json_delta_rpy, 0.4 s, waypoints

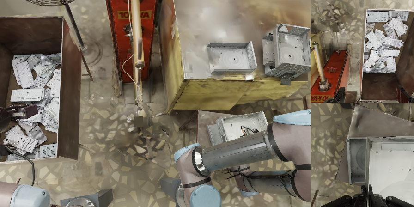R 170 -611 11, 0 -27 -96, 100 2 0, 5. L 373 308 538, 48 0 -88, 1 100 1, 88. Camera 145 -9 1165, 29 -13 -95, -16 -98 9

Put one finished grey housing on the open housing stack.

{"right": {"position": {"x": 93.0, "y": -73.0, "z": 147.7}, "rotation": {"roll": -0.5, "pitch": -0.2, "yaw": -3.4}, "grip": 0.00}}
